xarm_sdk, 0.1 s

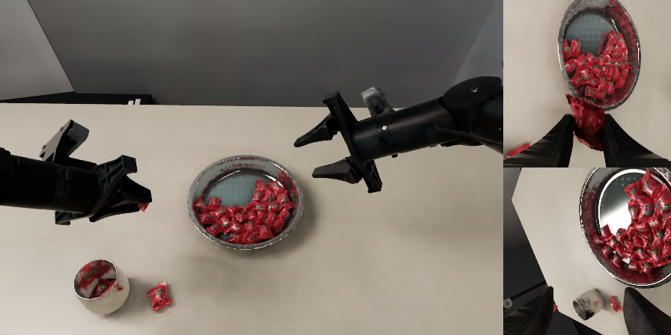R 366 -102 197, 22 76 -61, -39 -51 -77, 53. L 296 165 172, 36 -59 -72, 8 -75 65, 22. Camera 2 -6 581, 66 0 -75, 1 -100 1
right.set_servo_cartesian([366.0, -102.1, 196.6, -128.7, 10.7, -24.4])
right.set_gripper_position(456)
left.set_servo_cartesian([295.8, 164.7, 171.5, 138.0, -13.1, 17.7])
left.set_gripper_position(189)

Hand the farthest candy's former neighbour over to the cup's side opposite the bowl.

right.set_servo_cartesian([372.9, -115.5, 198.9, -130.4, 4.9, -24.7])
left.set_servo_cartesian([281.0, 206.1, 159.2, 146.8, -9.4, 25.6])
left.set_gripper_position(0)
